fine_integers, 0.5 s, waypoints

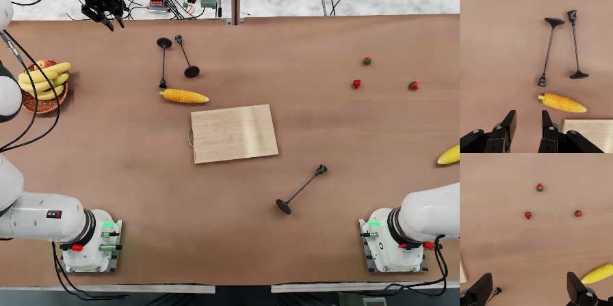R 551 -550 484, -4 0 -100, -6 -100 0, 89. L 639 413 329, -3 -17 -99, 19 -97 16, 34. Camera -102 16 1030, 36 2 -93, 0 -100 -2
55140,-55038,48439,-31372,974,573,8940,63857,41258,32876,29634,2840,-665,3435

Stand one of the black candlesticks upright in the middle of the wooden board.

55140,-55038,48440,-31372,974,573,8940,72171,31059,16331,27135,4312,-1116,3385
